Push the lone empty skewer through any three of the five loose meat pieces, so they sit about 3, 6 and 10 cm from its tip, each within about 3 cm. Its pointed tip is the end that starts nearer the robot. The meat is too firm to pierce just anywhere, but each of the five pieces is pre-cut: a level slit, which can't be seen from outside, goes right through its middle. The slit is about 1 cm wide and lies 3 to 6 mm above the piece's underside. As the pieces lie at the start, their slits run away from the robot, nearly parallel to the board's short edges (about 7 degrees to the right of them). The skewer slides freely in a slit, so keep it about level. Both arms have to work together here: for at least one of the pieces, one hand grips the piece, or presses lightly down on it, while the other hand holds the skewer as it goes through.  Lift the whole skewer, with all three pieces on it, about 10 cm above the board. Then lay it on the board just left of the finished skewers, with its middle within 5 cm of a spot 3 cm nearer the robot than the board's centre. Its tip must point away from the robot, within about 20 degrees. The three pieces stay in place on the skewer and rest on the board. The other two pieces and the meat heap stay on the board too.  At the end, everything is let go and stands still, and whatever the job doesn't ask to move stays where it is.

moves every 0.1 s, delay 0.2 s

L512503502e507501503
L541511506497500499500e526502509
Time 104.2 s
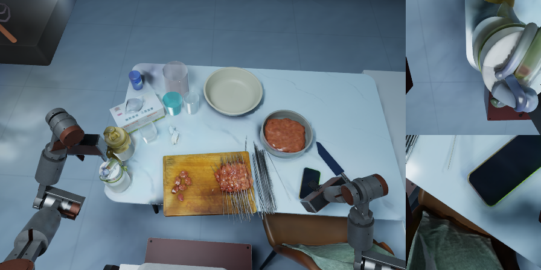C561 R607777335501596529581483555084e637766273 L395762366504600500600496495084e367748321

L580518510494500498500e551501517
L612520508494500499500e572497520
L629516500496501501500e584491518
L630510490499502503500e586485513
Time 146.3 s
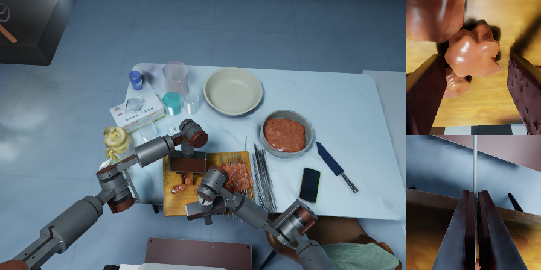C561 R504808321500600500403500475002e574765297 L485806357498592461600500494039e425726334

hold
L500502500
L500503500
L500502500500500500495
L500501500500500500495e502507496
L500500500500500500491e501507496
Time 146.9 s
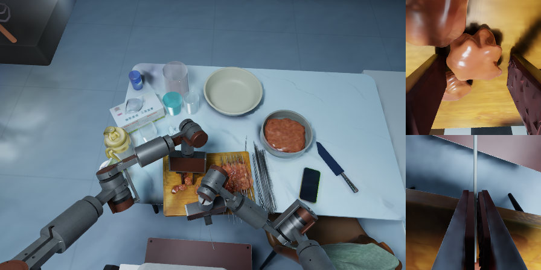C561 R504808321500600500403500475002e574765297 L485807357498592461600500494037e426726334

L501500499500500500491
L500500500500500500491
L500500500500500500491
L500500500500500500491
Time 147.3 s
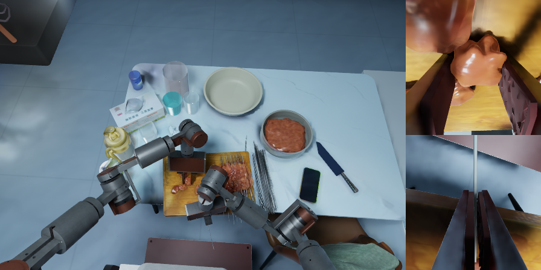C561 R504808321500600500403500475002e574765297 L485808358498592461600500495026e426727334

L500500500500500500495
L500500500500500500495
L500496500500500500495
L500492500500500500506
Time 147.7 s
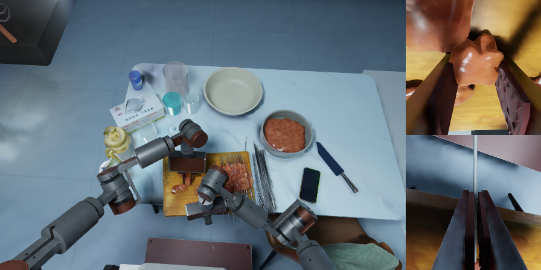C561 R504808321500600500403500475002e574765297 L485808357498592461600500495024e426727334

L500491500
L500490500e500505497
L500490500e501506497
L500491499
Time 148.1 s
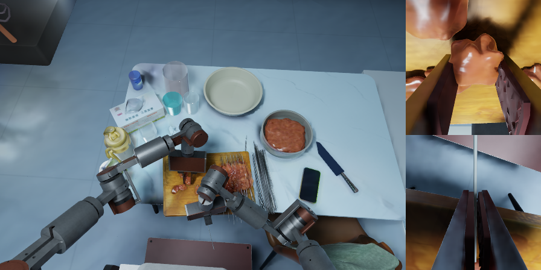C561 R504808321500600500403500475002e574765297 L485805358498592461600500494024e426727334

L500494500
hold
hold
hold
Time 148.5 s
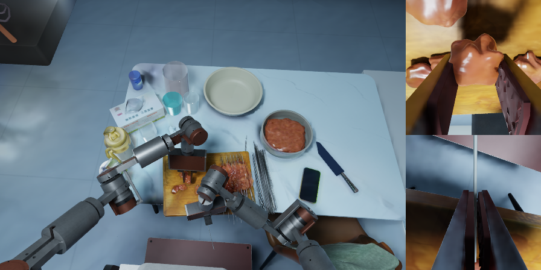C561 R504808321500600500403500475002e574765297 L485802357498592461600500494024e426728333

hold
L506502502500494500500e500500500
L518504506500481500500e501498501
L526504509500473500500e501497501
L522503507500479499500e500498501
L509501503500492499500e499500501
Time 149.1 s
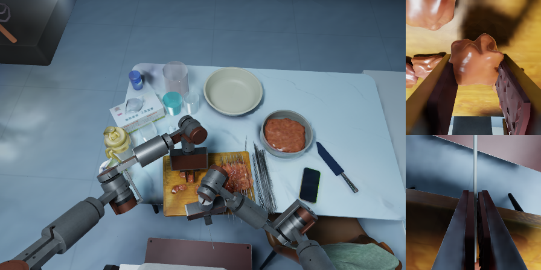C561 R504808321500600500403500475002e574765297 L489802359505592462599500513024e426727333

hold
hold
hold
hold
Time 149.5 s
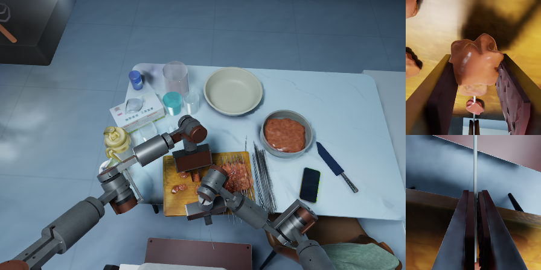C561 R504808321500600500403500475002e574765297 L494803360511592462596499526024e426727334

L500502500
L500504500
L500504500
L500504500
L500504500
L500503500
L500502500
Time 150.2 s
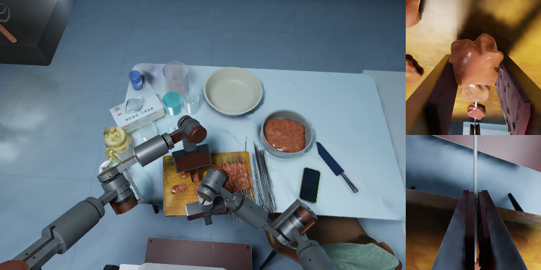C561 R504808321500600500403500475002e574765297 L494804360511592462596499527024e426727333

L500503500
L500503500
L500502500
L501502500e503504497
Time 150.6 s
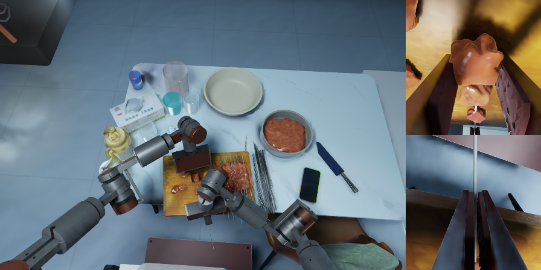C561 R504808321500600500403500475002e574765297 L494805360511592462596499527024e427727333

L501502499e504505497
L501502499
L500503500
L500502500
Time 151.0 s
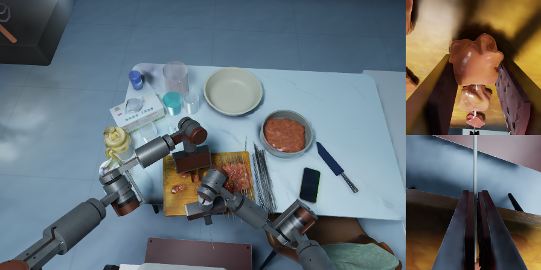C561 R504808321500600500403500475002e574765297 L494807360511592463596499527024e428728332

hold
L500502500
L500503500
hold
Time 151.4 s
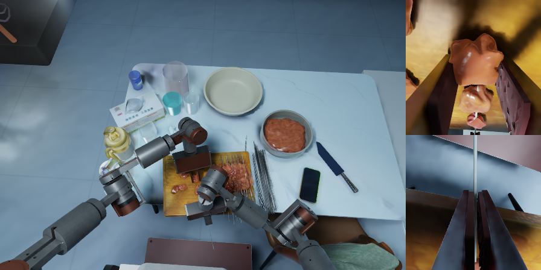C561 R504808321500600500403500475002e574765297 L494807360511592462596500526024e428728332

hold
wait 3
R499500501
R499500502
R499500503
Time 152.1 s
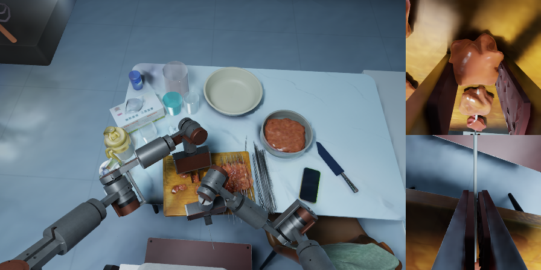C561 R504808321500600500403500475002e574765297 L494808360511592462596500526024e428729332

R498500505
R498500506
R498500508
R497500509
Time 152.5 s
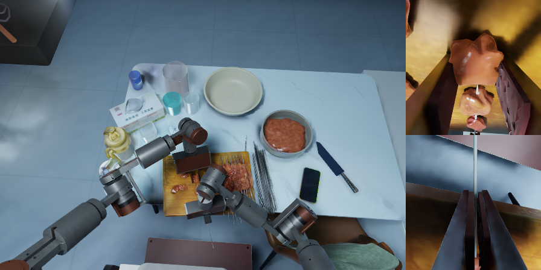C561 R504808323501600500403500475002e573764298 L494808360511592462596499526024e428729332

R497500509
R497500508
R497500507
R498499506
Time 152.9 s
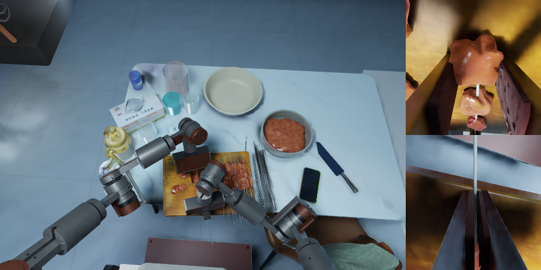C561 R503808326501600500403500475002e573762299 L494808360511592462596499526024e428729332

R498499506
R498500505
R498500505
R499500505
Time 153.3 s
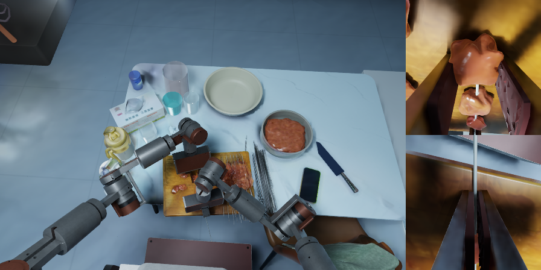C561 R502808329500600500403500475002e572761301 L494808360511592462596499526024e428729332

R499500504
R499500503
R499500503
R498500503
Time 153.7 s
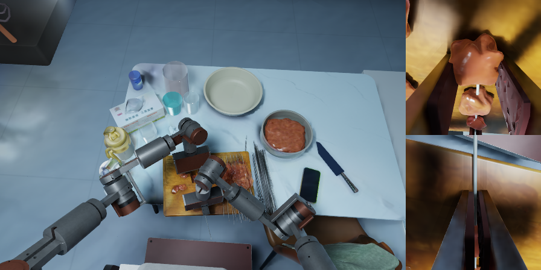C561 R502808331501600500403500475002e571760301 L494808360511592462596499526024e428729332

R498500503
R499500502
R500500502
R499500503
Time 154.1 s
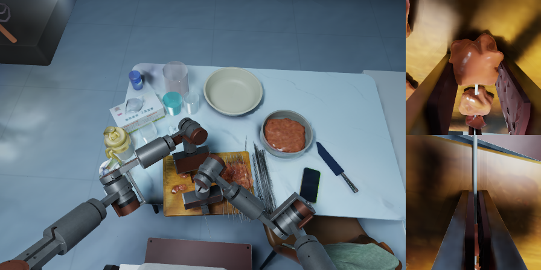C561 R501808332500600500403500474002e571760302 L494808360511592462596499526024e428729332

R499500503
R499500502
R499500502
R499500503
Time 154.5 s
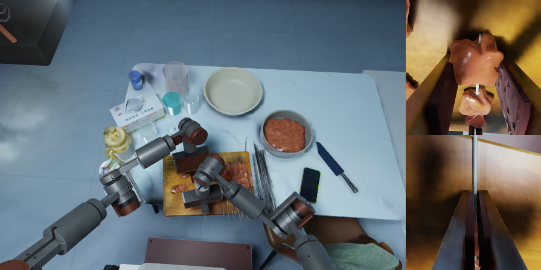C561 R501808333500600500403500475002e571759302 L494808360511592462596499526024e428729332

R499500502
R499500502
R499500502
hold
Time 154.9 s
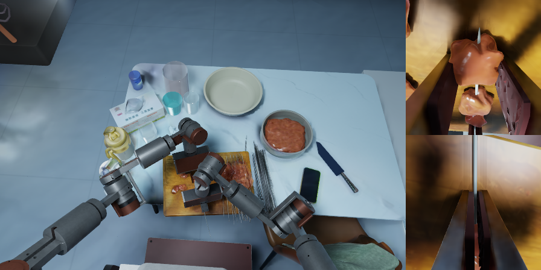C561 R501808334500600500403500475002e570759303 L494808360511592462596499526024e428729332

hold
hold
hold
R500500500500500499514 L500499500500500500515
R500500500500500499508 L500498500500500500515
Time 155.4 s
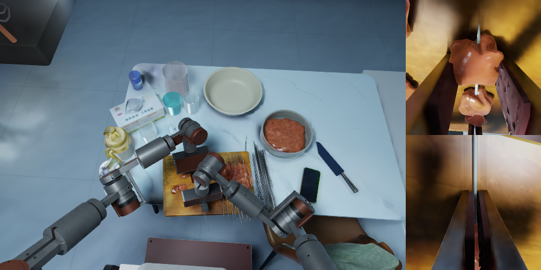C561 R500808334500600500403500475002e570759303 L494808360511592462596499526024e428729332

L499496501500500500506
R500501500 L499495502
L499495503
L500497502
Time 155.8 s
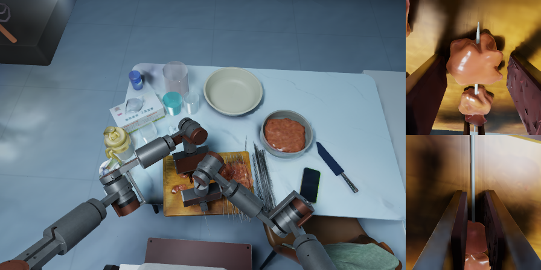C561 R500808334501600500403501475010e570758303 L494807360511592463597499526038e428728332

R500502500 L500497501
R500502500 L499496501
R500502500 L499496501
L499497502
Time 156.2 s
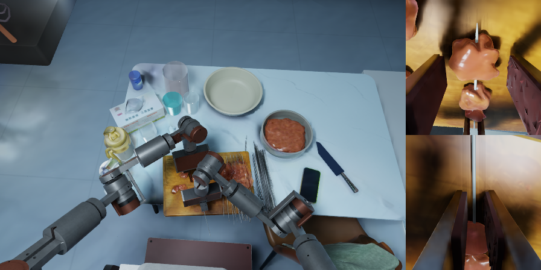C561 R500808334501600500403501475010e570758303 L493806361511592463596499526038e428727333

R500501500 L500497502
R500502500 L500497501
L500498500
L500498500
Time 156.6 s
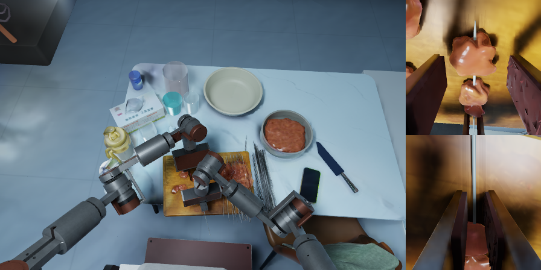C561 R500808335501600500403501475010e570758303 L493804362511592463596499526038e428726333

L500498501
L499498501
L499497501
L500497501
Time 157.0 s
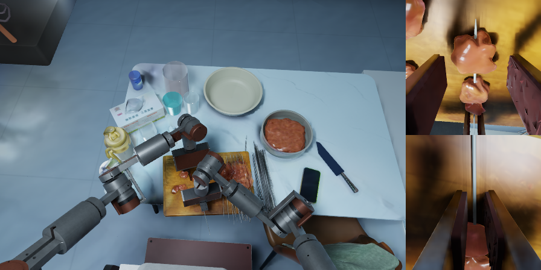C561 R500809335501600500403501475010e570758303 L493804362511592463596499526038e428726333

L500498501
L499498501
L500497501
L500497501
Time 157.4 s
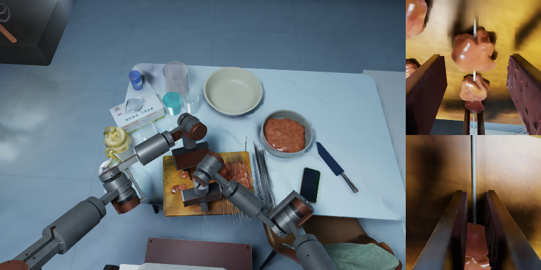C561 R500809335501600500403501475010e570758303 L493803362511592463596499526038e428726333

R500501500 L500498501
R500501500500500500491
R500500500500500500491
hold
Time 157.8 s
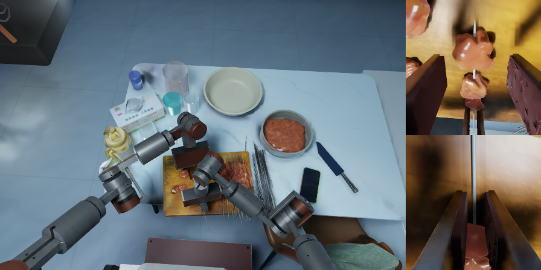C561 R500809335501600500403501475006e570758303 L493802363511592463596499526038e428725334

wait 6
L497497500e496501501
L489490501500502500500e486503503
L478482502501504499500e475505505
L468476502501505499500e464507507
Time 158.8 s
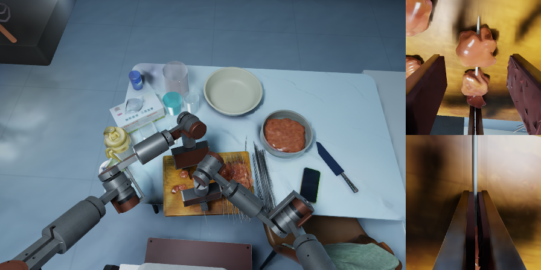C561 R500809335501600500403501475001e570758303 L492800362511592462597499525038e426725334

L458472500501506500500e457505507
L454471496502507500500e455505505
L452472493503507501500e455504503
L454475491503507502500e460502502
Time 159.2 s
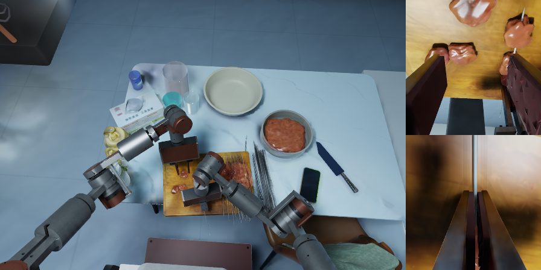C561 R500809335501600500403501475001e570758303 L478789363509593463599497517038e412727337

L463481492502506502500e469500501
L477489494501504502500e482500500
L490496498e493500500
hold
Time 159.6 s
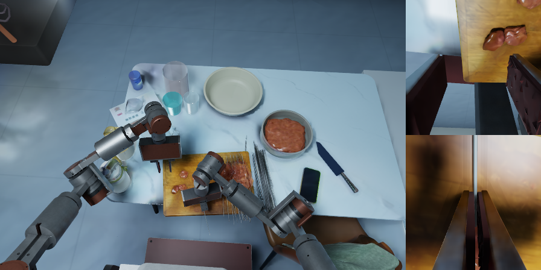C561 R500809335501600500403501475001e570758303 L462779360504594466600499507038e397728339

hold
hold
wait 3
R501484507500502501500e501490510
R503447520500507501500e501468531
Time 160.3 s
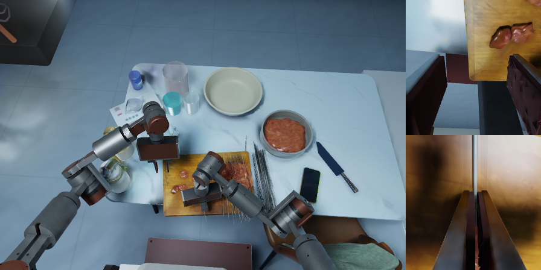C561 R500809335501600500403501475001e570757304 L460779360503594466600499506038e396728339

R505421527501510500500e499449543
R505432521501507500500e499455535
R503469509e500479515
R501494502
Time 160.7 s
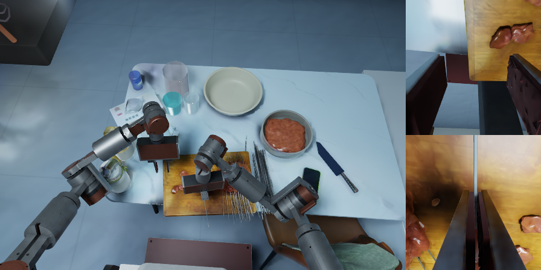C561 R502787341500600500401500484001e570746314 L460779360503594466600499506038e396728339

hold
hold
hold
hold
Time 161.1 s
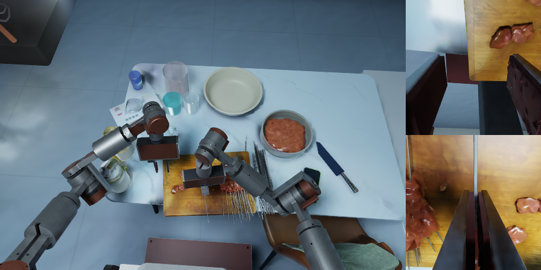C561 R502782343500600500401500485001e570741317 L460779360503594466600499506038e396728339

hold
hold
hold
hold
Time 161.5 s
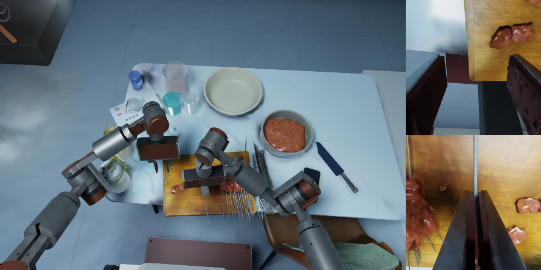C561 R502782343500600500401500485001e570742316 L460779360503594466600499506038e396728339

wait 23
R499521507500503500500e501509494
R501561518500507500500e503527481
R506570518500507500500e504531478
R505536507500504499500e503516488
R502508500
hold
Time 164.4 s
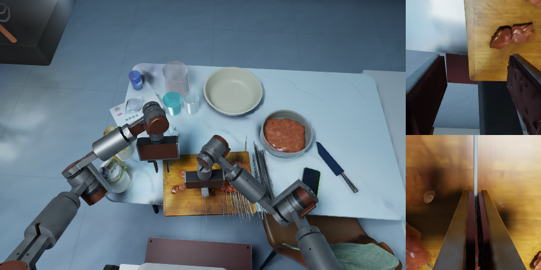C561 R503802348500600500400500493001e571750311 L460779360503594466600499506038e396728339

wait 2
R500504500
R500508500
R500508500
R500507500
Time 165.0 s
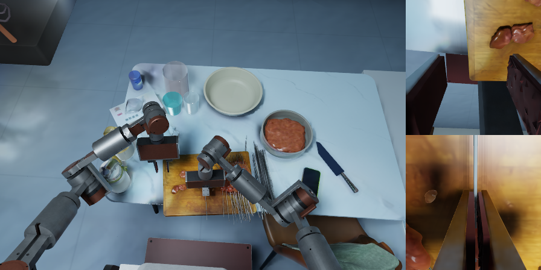C561 R504804349501600501400501494001e571751310 L460779360503594466600499506038e396728339

R500506500
R500505500e496507492
R500504500e495507492
R500504500
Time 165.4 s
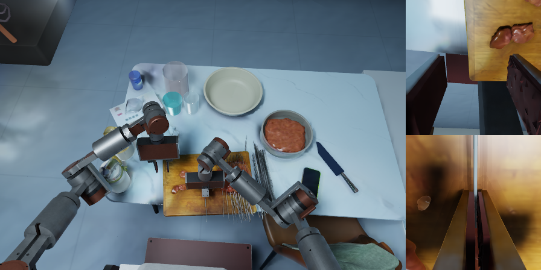C561 R504807349501600501400501494001e571752309 L460779360503594466600499506038e396728339

R500502500500500500514
R500500500500500500512
hold
hold
